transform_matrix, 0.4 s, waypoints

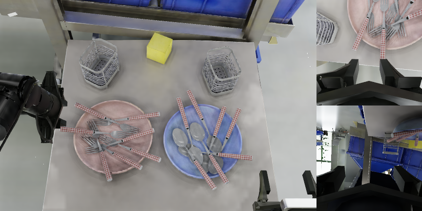R 186 -304 125, 98 -2 -21, 1 100 -8, 84. L 339 223 114, 24 -13 -96, -97 -2 -24, 37. Camera -2 8 860, 44 -3 -90, 1 -100 3
right matrix: -0.208 0.007 0.978 0.186 -0.080 0.996 -0.025 -0.304 -0.975 -0.084 -0.207 0.125; gripper: 0.084
left matrix: -0.015 -0.971 0.239 0.339 -0.991 -0.017 -0.133 0.223 0.133 -0.239 -0.962 0.114; gripper: 0.037

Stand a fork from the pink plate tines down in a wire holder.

left matrix: 0.022 -0.989 0.146 0.324 -0.989 -0.043 -0.143 0.216 0.148 -0.141 -0.979 0.110; gripper: 0.036
